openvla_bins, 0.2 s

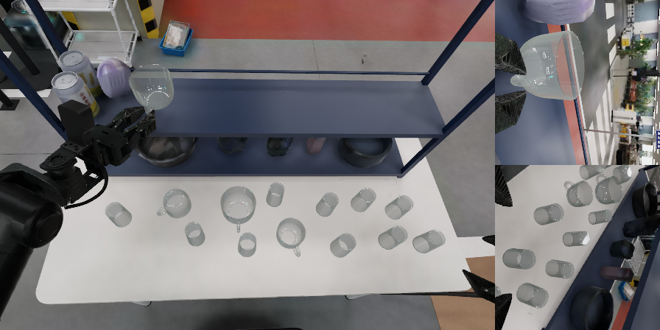R 469 188 632, -56 -19 81, 72 -60 36, 95. L -244 -129 713, 37 -62 69, 92 35 -17, 21. Camera 849, 3 -49 -87

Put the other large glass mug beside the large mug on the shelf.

128 128 128 128 128 128 255 128 128 128 127 127 129 76
